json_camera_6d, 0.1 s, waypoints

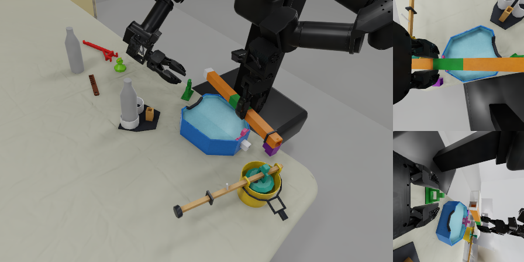R -65 -238 1288, 84 53 12, -31 66 -69, 47. L 184 -59 1034, -8 74 67, 85 -30 43, 33. Camera 865, 13 -68 -72
{"right": {"position": [-0.065, -0.238, 1.288], "rotation": [0.447, -0.537, -0.716, -0.314, 0.655, -0.687], "gripper": 0.047}, "left": {"position": [0.184, -0.059, 1.034], "rotation": [-0.524, -0.604, 0.600, 0.848, -0.305, 0.434], "gripper": 0.033}}

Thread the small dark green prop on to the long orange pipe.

{"right": {"position": [-0.050, -0.229, 1.290], "rotation": [0.451, -0.534, -0.716, -0.320, 0.652, -0.688], "gripper": 0.048}, "left": {"position": [0.185, -0.060, 1.034], "rotation": [-0.533, -0.604, 0.592, 0.843, -0.321, 0.432], "gripper": 0.000}}
